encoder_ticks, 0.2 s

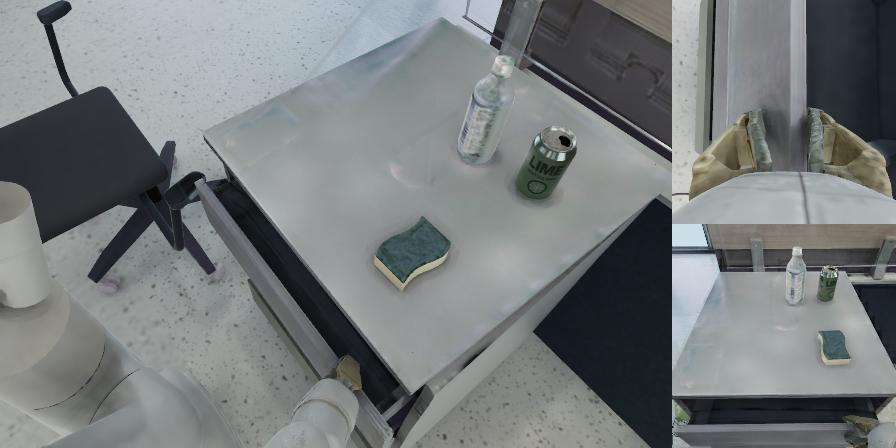R joints 23 -35 -18 156 41 21 -130, 328 -207 -147, 57 46 -68, 77 -1 64, 36. Camera 170 -408 669, 34 45 -83, 80 -61 0
2307,1653,1841,3818,2516,2292,572,36

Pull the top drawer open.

2254,1642,1895,3832,2527,2332,587,0
